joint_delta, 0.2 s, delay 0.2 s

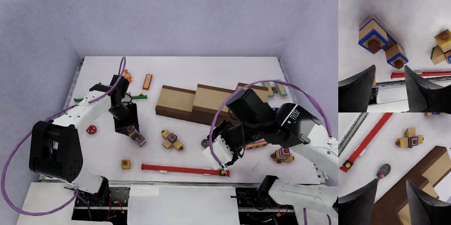R joints 49 64 75 -73 -26 -80, 126 -97 240, -4 60 -80, 72 57 39, 45. L joints -14 90 63 -55 10 -25, 247 202 80, 8 -20 -98, 18 -96 21, 45. Camera -110 32 836, 51 2 -86, 1 -100 -2

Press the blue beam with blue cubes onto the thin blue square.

R500500500500500500501 L547607598387514355500
